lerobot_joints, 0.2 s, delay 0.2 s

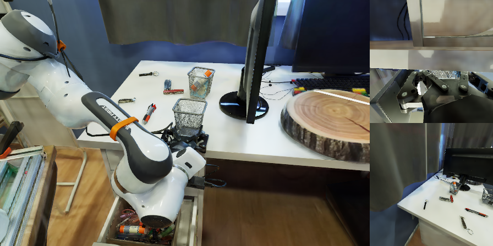R joints 85 99 -42 -125 -151 66 -121, 501 284 36, 49 87 6, -87 49 1, 78. Camera 318 -318 489, 22 79 -57, 96 -27 -1
{"j1.pos": 85.3, "j2.pos": 99.2, "j3.pos": -42.2, "j4.pos": -125.2, "j5.pos": -150.6, "j6.pos": 65.9, "j7.pos": -120.7, "grip.pos": 88}

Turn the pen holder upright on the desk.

{"j1.pos": 84.7, "j2.pos": 98.7, "j3.pos": -41.6, "j4.pos": -125.1, "j5.pos": -150.2, "j6.pos": 64.9, "j7.pos": -121.7, "grip.pos": 42}
